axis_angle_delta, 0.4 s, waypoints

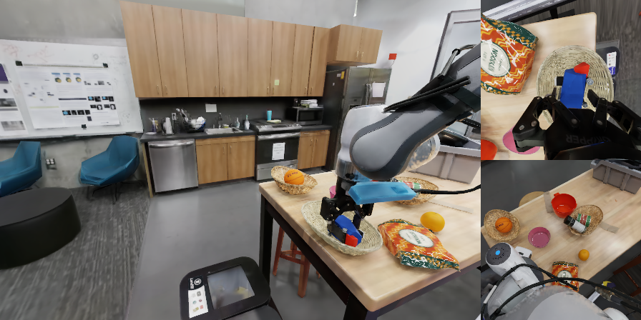R 344 30 43, 0 0 -100, 32 95 0, 77. Camera 63 500 414, 85 -42 -33, -45 -89 -1

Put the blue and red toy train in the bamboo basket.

position: -0.3 -0.1 -0.6; rotation: -0.91 -0.41 0.02 0.4; gripper: 3.7
